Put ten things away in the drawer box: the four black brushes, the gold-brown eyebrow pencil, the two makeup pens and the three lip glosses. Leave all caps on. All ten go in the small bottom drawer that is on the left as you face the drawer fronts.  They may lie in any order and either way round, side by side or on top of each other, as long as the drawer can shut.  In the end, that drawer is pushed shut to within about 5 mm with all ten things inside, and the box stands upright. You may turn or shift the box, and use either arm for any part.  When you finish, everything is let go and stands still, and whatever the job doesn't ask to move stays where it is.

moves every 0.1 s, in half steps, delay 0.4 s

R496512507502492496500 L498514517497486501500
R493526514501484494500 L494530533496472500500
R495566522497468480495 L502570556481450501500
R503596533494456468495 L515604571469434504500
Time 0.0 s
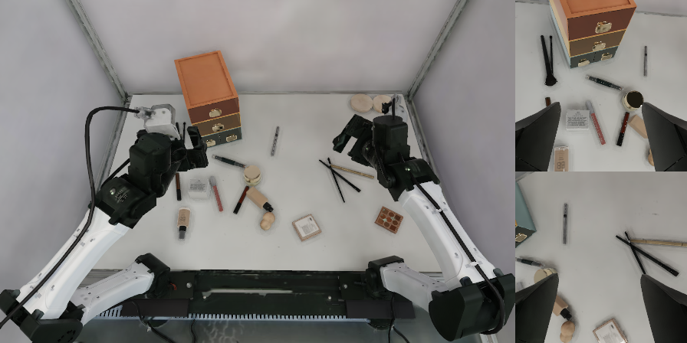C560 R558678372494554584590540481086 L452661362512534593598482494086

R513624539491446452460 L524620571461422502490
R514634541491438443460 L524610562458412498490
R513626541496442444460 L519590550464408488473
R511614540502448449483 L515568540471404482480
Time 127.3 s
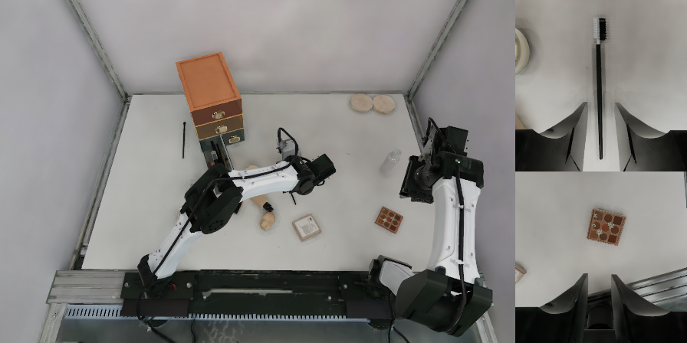C560 R594693339514591540594501465023 L521730373484573567596495528027

L501480498506498501500
L501480498506498501500
L501480498506498501500
L503480499506498501500
L504482497
L504482497
L503486499
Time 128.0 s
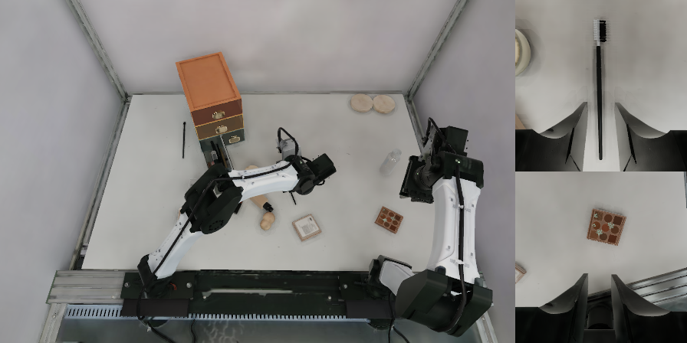C560 R594693339514591540594501465023 L521730374484572567596495528027

L501488498
L503488499
L503488499
L503488499
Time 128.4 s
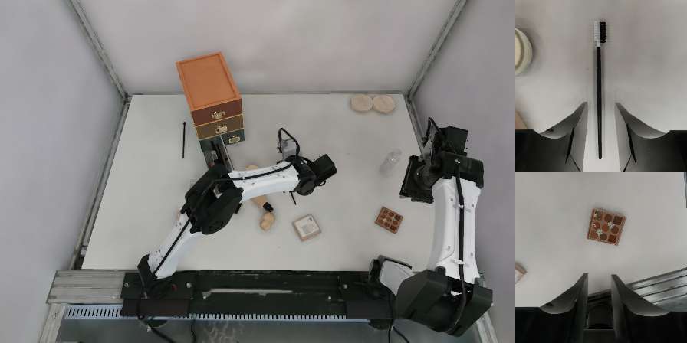C560 R594693339514591540594501465023 L521729374483571568596495529027

L503488499
L503488499
L503488499
L503490499
L500494500
L500494500
L500496500
L500496500
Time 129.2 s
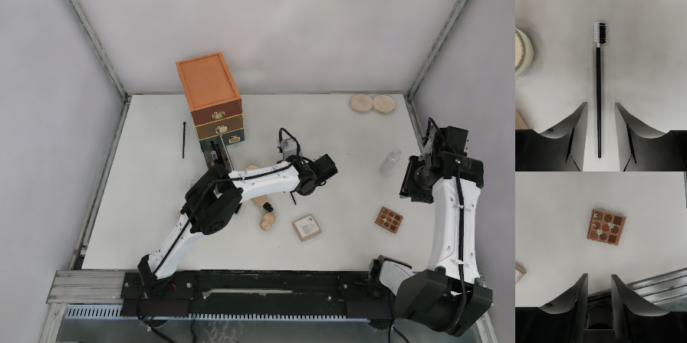C560 R594693339514591540594501465023 L521728374483571569596495529027

L500496500
L500496500
L500496500
L500496500
L500496500
L500496500
L500510500499500502500
L503526499497500505500
L501536498496500507500
L501548498495500509500
L497554496494500511500
L495554497494500511500
L496544498496500507500
L498536499496500507500
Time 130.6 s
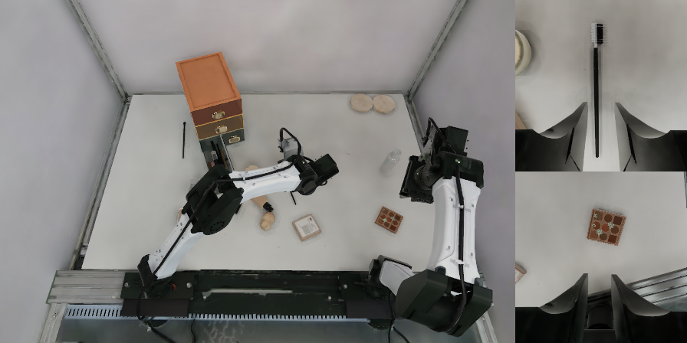C560 R594693339514591540594501465023 L522729374483570569596495529027

L498532499497500505500
L498532499497500505500
L496530498497500505473
L496528498497500505473
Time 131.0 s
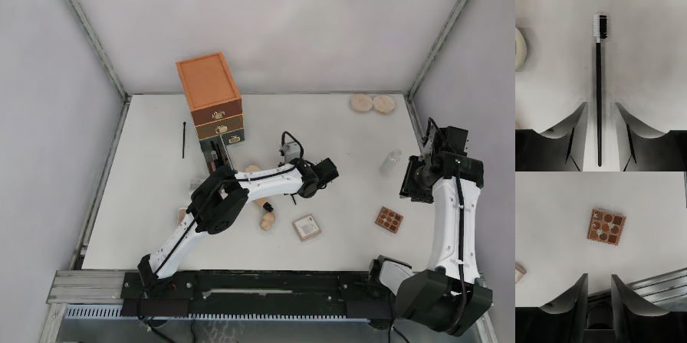C560 R594693339514591540594501465023 L521733373480571568596499529027

L496526498497500505484
L498526499
L498524499
L496524498
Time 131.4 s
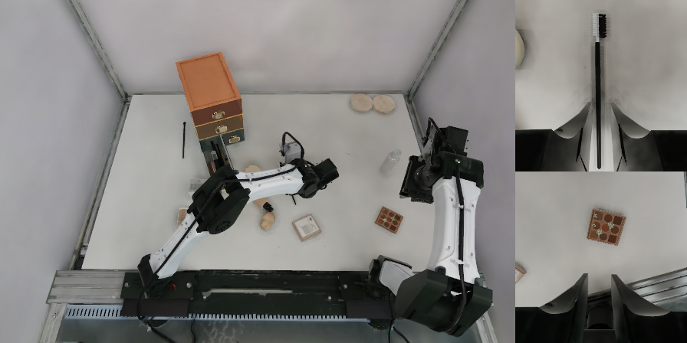C560 R594693339514591540594501465023 L522734374480571567596499529000

L490506493495502509500
L483488489493502510500
L471444491494502508500
L459406496495502504500
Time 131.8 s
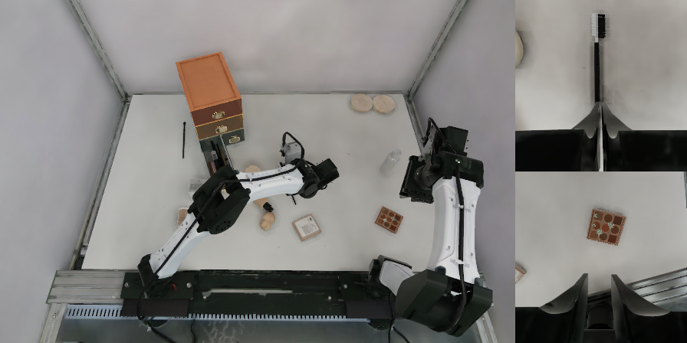C560 R594693339514591540594501465023 L522734374480571568596499529000

L425376501499504497500
L399356508501504489500
L363372507497504485500
L353404513491502479500
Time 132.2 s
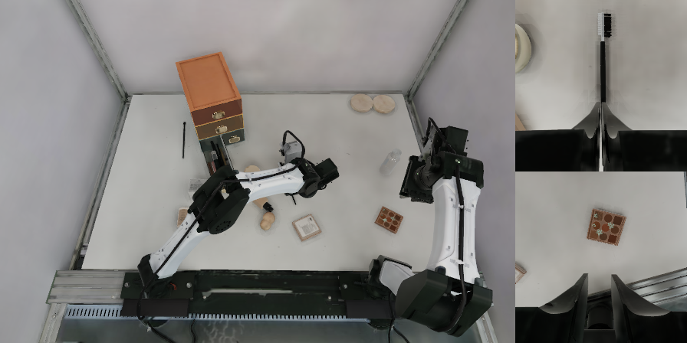C560 R594693339514591540594501465023 L519732372477572566596504529000

L349448516483502468500
L354476516479504459500
L365504528481506458500
L380516543488506458500
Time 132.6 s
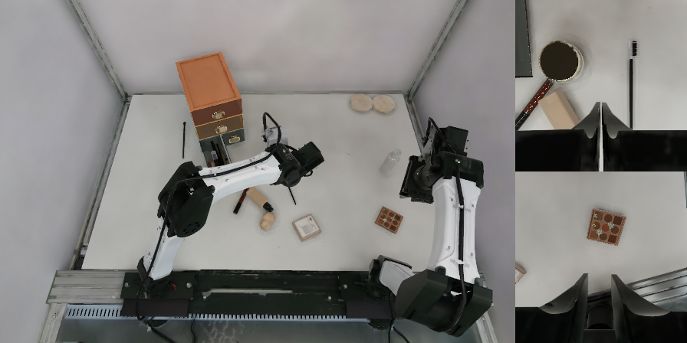C560 R594693339514591540594501465023 L501708373481571568595496530000

L423542552493510469500
L454566553496512482500
L483570541496514491500
L497570528493514496500
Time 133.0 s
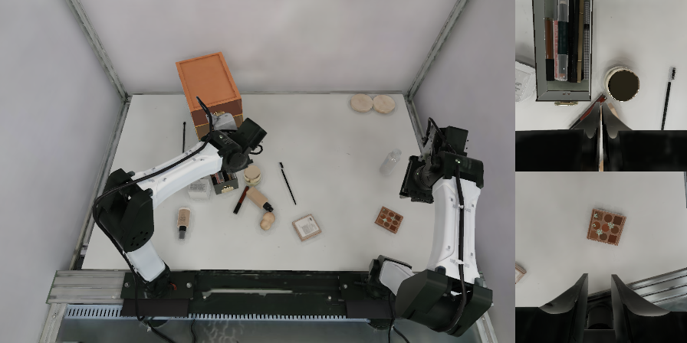C560 R594693339514591540594501465023 L473704377488578561591484539000

L502558517492512498500
L504542509495510497500
L504530505496508495500
L505526503496508495500
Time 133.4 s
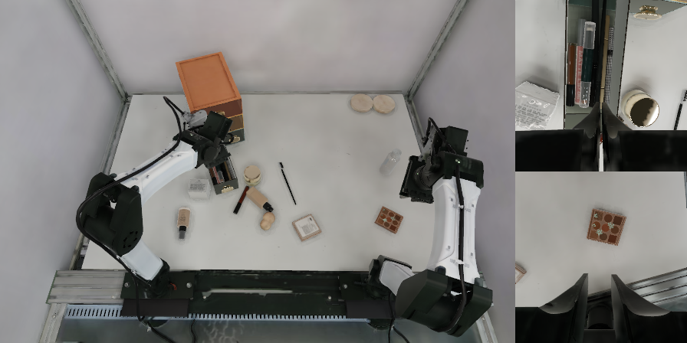C560 R594693339514591540594501465023 L465710383492580560590480539000

L504528500496506495500
L504526502496506495500
L504528500496506495500
L503528499496506495500
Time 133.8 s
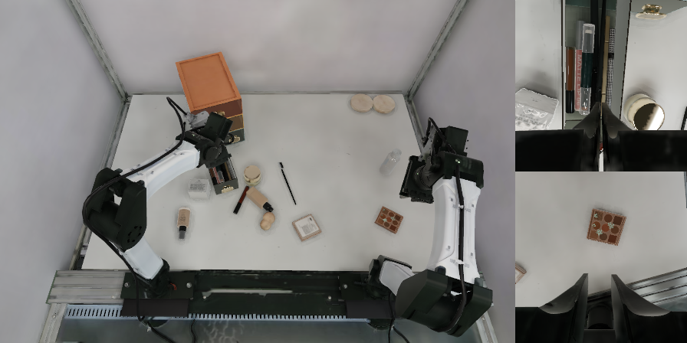C560 R594693339514591540594501465023 L465712384492580559591481538000

L503528499496506495500
L503528499496506495500
L503526499496506495500
L503526499496506495500
L504526500496506495500
L505518482493504501500
L506510463493500505500
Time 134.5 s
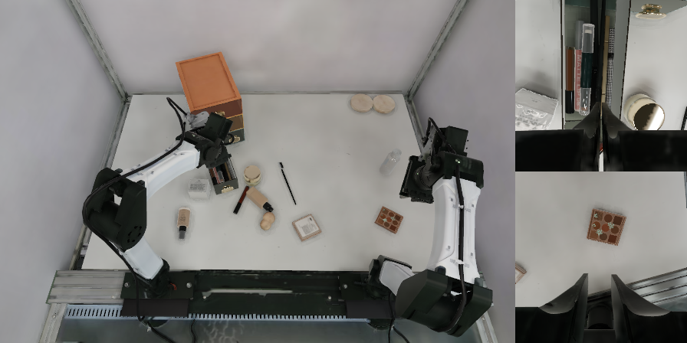C560 R594693339514591540594501465023 L465712384492580559591481538000

L540492449496498512500
L579474440503498515500
L630466451512502515514
L656470474518500514512
L664512489516498517526
L659548494512498520515
L642572496509498516511
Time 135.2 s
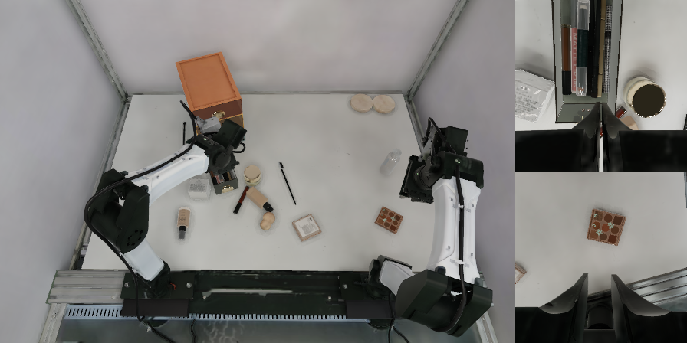C560 R594693339514591540594501465023 L476708376489579561593486534001

L632578499510498512500
L600580503508496506500
L577580504504496505500
L535576503499496506500
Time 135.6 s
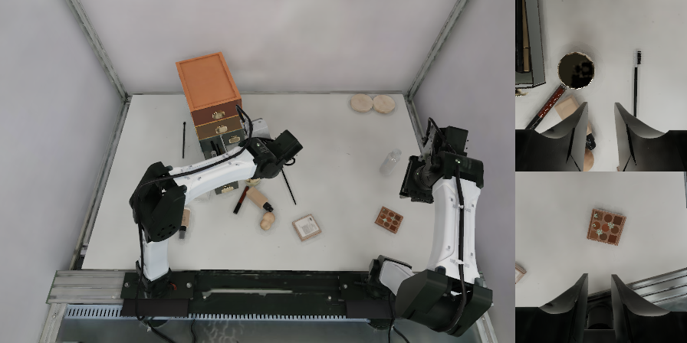C560 R594693339514591540594501465023 L507711373488572568595490528027

L512566504495496509500
L498546504496498507500
L497528505
L497518505
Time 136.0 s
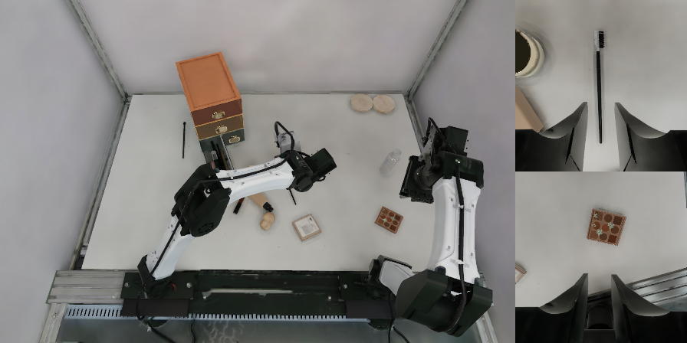C560 R594693339514591540594501465023 L522722373486570570596492527027

L497518505
L497518505
L497518505
L497518505
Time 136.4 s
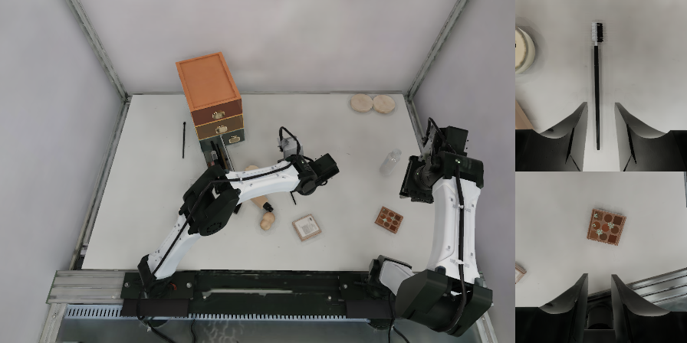C560 R594693339514591540594501465023 L522725373484570569596494528027

L497518505
L497518505
L497516505
L500510504
L500502504
hold
L501496503
L501496503
L501496503
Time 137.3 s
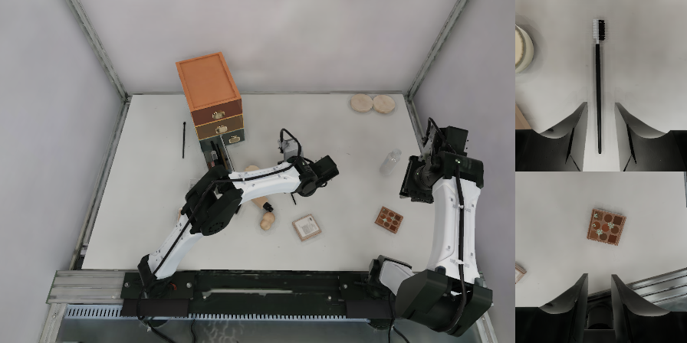C560 R594693339514591540594501465023 L521728373483571569596495528027

hold
L501496503
L501496503
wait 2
L501512503499500502500
L501526503497500505500
L498538504496500507500
L496544503495498509500
L493538501496498507500
L496528503497500505500
L495520502
L496518503498500504500
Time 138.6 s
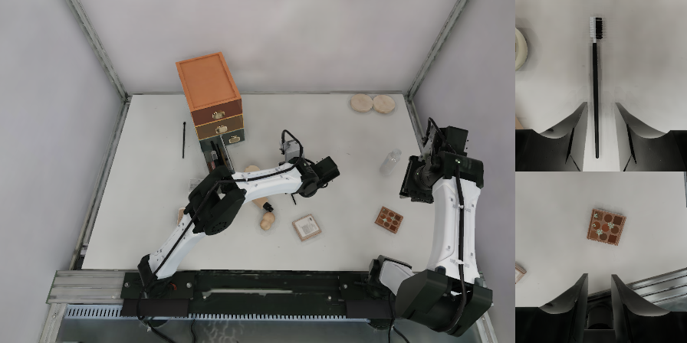C560 R594693339514591540594501465023 L522732373482571568596498528027

L495520502
L495522502497498505500
L493522501497500505500
L491520500497500505500
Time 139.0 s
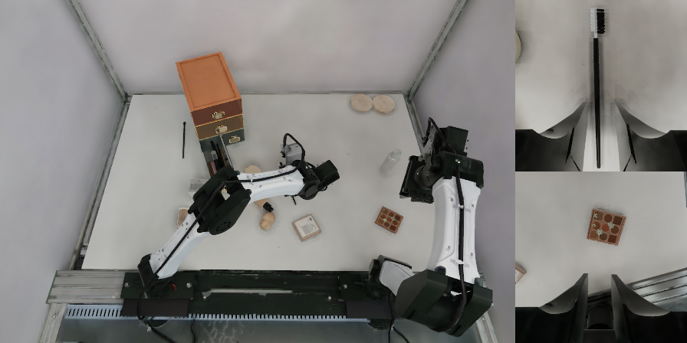C560 R594693339514591540594501465023 L522735373481571567596499528027

L487522495495500506473
L487522495495500506473
L488522493495500506484
L488522493495500506500
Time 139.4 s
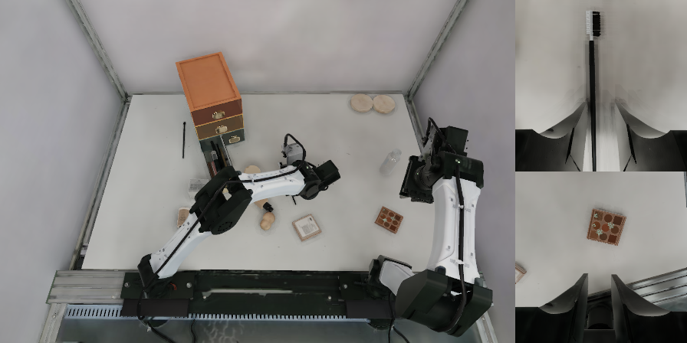C560 R594693339514591540594501465023 L523736374481570568596499528027

L488522493495500506500
L488522493495500506500
L481502490491500509497
L475484487489500512497
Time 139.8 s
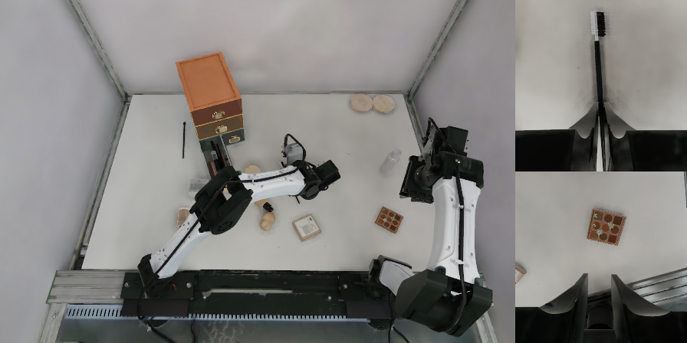C560 R594693339514591540594501465023 L523736374481570569596499528004

L461440488490500511497
L451400490493502505497
L420374494496502498497
L394346496498504490497
L366352493496504482497
L362374495492506473497
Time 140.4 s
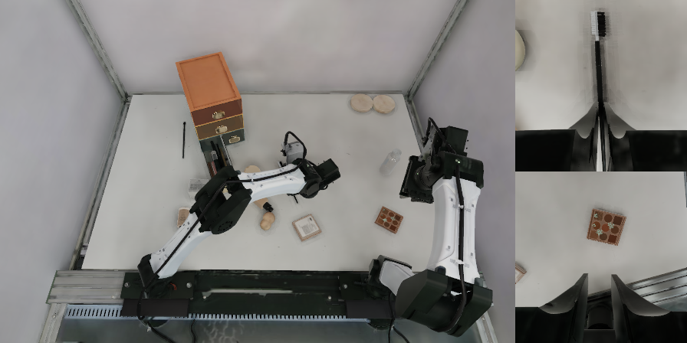C560 R594693339514591540594501465023 L520734374477571566596505529004

L360416499487506461497
L361444502482506452497
L369476517486506454497
L384492532492506455497
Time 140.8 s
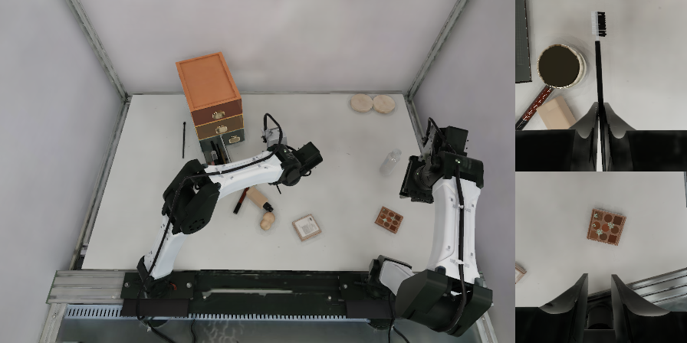C560 R594693339514591540594501465023 L500712375479572566595500531004

L425522540496510469497
L456548540500512479497
L487552529497514489497
L503552515497514494497
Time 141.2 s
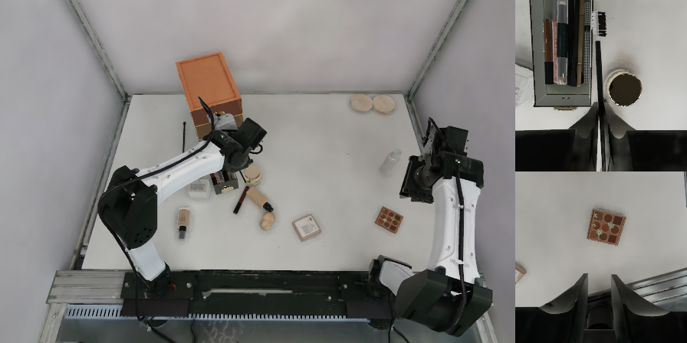C560 R594693339514591540594501465023 L473706379487579560591485539004

L510538507496512495497
L511524497497510494497
L509510496499508493497
L510508494499508493497
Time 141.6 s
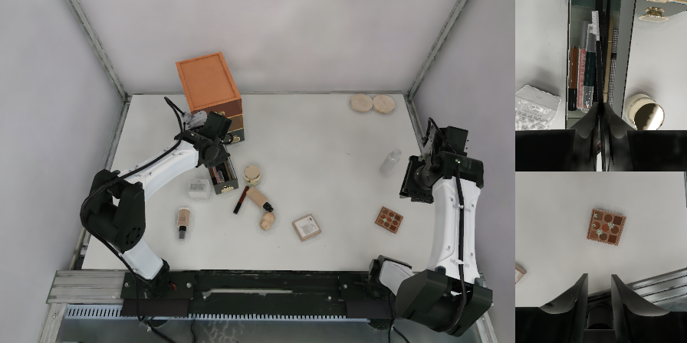C560 R594693339514591540594501465023 L464713384491580559590482540004

L511508492498508495497
L509508491498508495497
L510508489497506494497
L509508491497506494497
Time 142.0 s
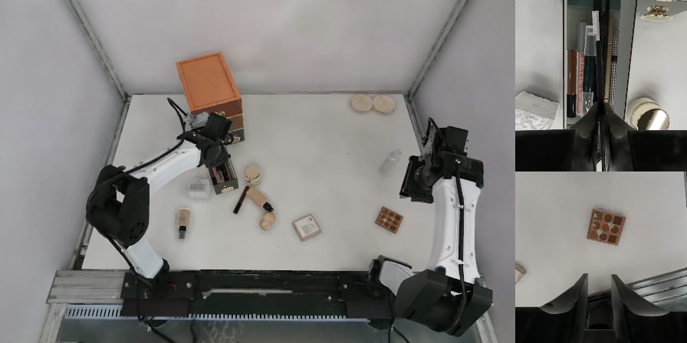C560 R594693339514591540594501465023 L464715385491581558590482539004

L509508491497506494497
L510508489497506494497
L509508491497506494497
L509508491497506494497
L509508491497506494497
L508516506502502496497
L508522523508498497497
L511536535512498495497
L512544542513496493497
L511550535515498492497
L513548532516498491497
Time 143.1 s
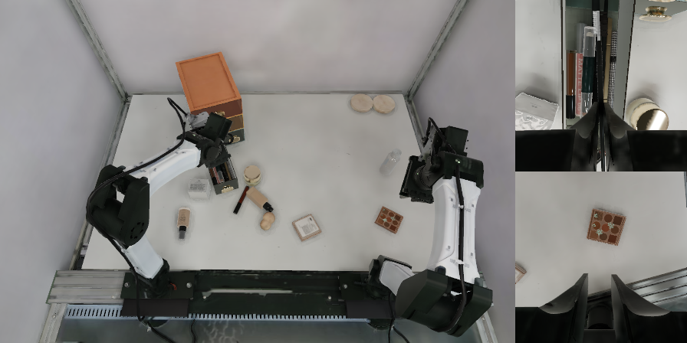C560 R594693339514591540594501465023 L465715386492580559591481538004

L509546514513500493497
L504540502507500495497
L502522501506500497514
L504510502506500497512
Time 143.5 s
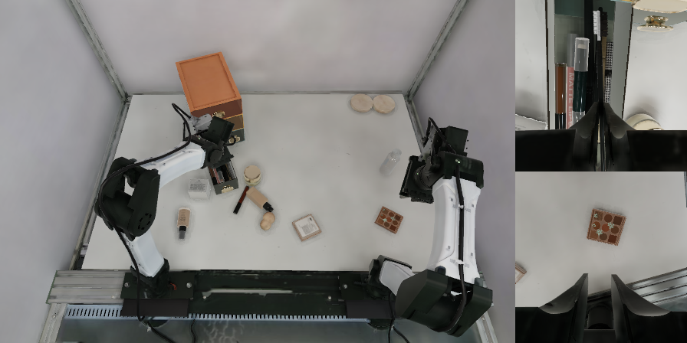C560 R594693339514591540594501465023 L466724390493578562590478538004

L504502505504500497510
L502504501
L501506498
L501504498
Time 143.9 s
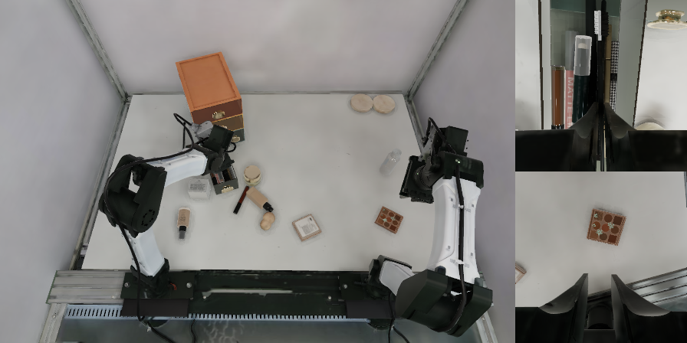C560 R594693339514591540594501465023 L466728391493577563590477538016

L493488487497500501500
L484474478494500503500
L478444468492502503500
L477412466495502502500
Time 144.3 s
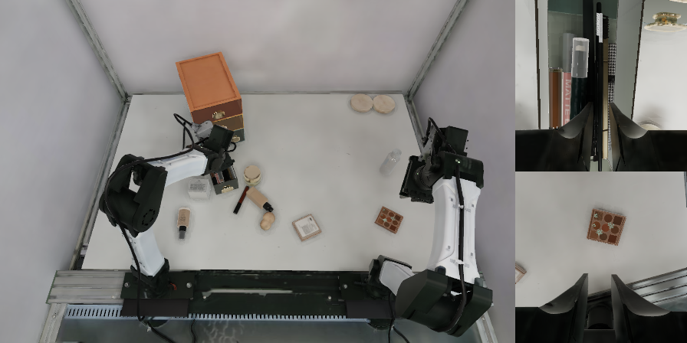C560 R594693339514591540594501465023 L466728391494577564590476538016

L462374453500506500500
L453354444508510497500
L415368480518522505500
L385392521525534513500
L369452573524542528509
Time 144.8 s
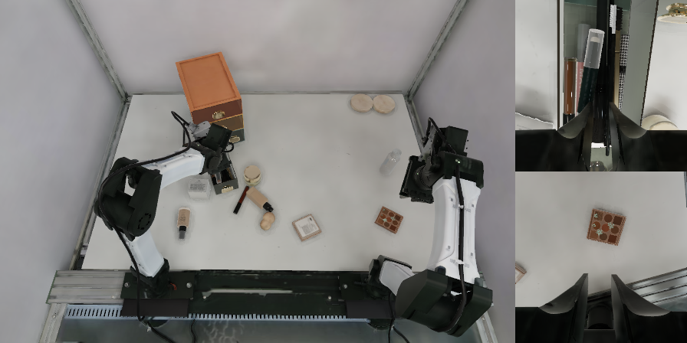C560 R594693339514591540594501465023 L462722386491579560590480539015

L377498609525548538509
L407532630524552540510
L426548644523552537500
L449554645520540526500
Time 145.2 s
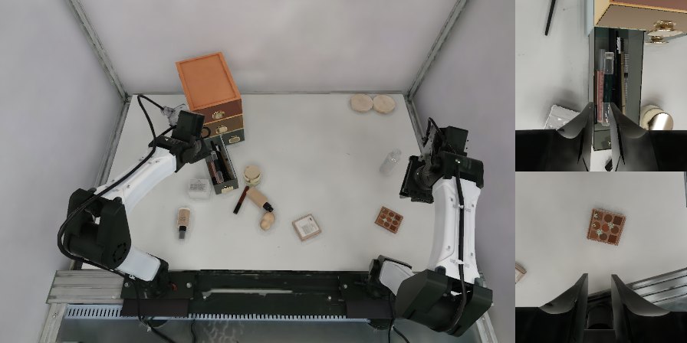C560 R594693339514591540594501465023 L444703389491571569592479533017

L463542648521528516500
L499524617521518507500
L530518581520514501500
L538514543513512498500
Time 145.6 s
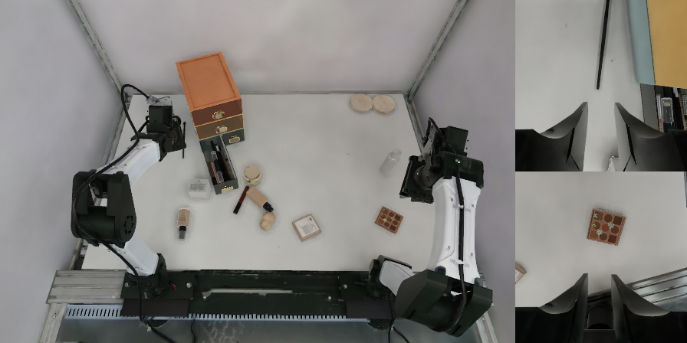C560 R594693339514591540594501465023 L426717404490571570599497517027

L537514529508512497500
L532502521508510497500
L527490521508510497500
L525478522511508497500
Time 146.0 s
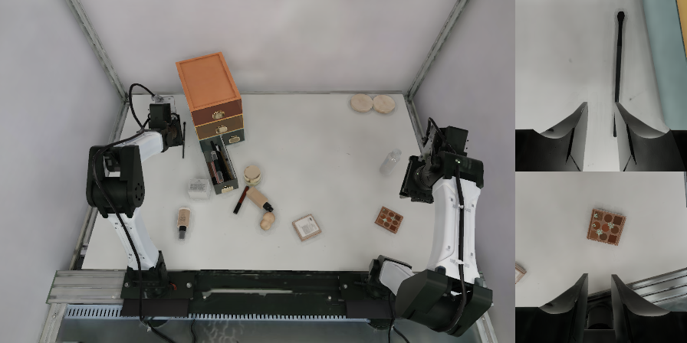C560 R594693339514591540594501465023 L423727416490569571599501513027

L525476522511508497500
L525476522511508497500
L526476523511508497500
L527476521511510497500
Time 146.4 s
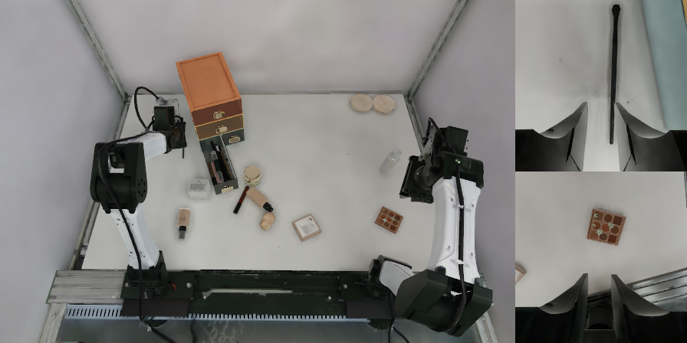C560 R594693339514591540594501465023 L424730416490571570599501513027

L527476521511510497500
L527476521511510497500
L526476523511508497500
L526476523511508497500
L523476521511508497500
L518480518509506496500
L517482516508506497500
L517482516508506497500
L517482516508506497500
L517482516508506497500
